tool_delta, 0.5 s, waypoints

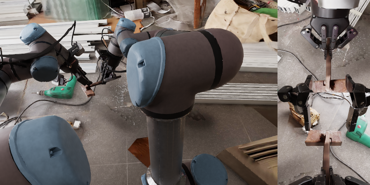R -178 679 589, -43 87 -26, -52 0 85, 9. L -241 620 552, 32 93 19, 52 -1 -85, 67. Camera 819, 0 79 61, 100 0 0

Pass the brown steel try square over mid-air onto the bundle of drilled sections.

R336463425488499520491 L500500499500500500500
